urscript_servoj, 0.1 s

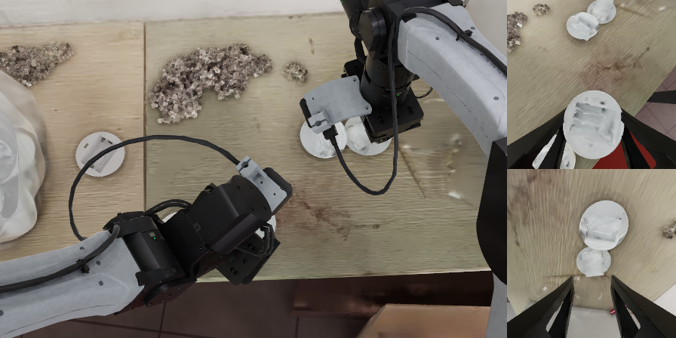R joints 18 118 93 -66 3 -91, 372 -187 57, 1 -6 -100, 95 33 -1, 53. L joints -58 95 49 -9 -8 -13, 229 -19 43, 42 -40 -81, -68 -73 1, 64. Camera -1 -12 839, 36 -1 -93, 0 -100 1
servoj([0.3214, 2.0608, 1.6298, -1.1549, 0.0584, -1.5819]) # right
rq_move(116) # right
servoj([-1.0082, 1.6615, 0.8479, -0.1551, -0.1441, -0.2197]) # left
rq_move(88) # left

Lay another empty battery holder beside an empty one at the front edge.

servoj([0.3156, 2.1275, 1.5753, -1.0540, 0.0439, -1.6303]) # right
rq_move(115) # right
servoj([-1.0065, 1.7306, 0.8175, -0.0975, -0.1445, -0.2173]) # left
rq_move(115) # left
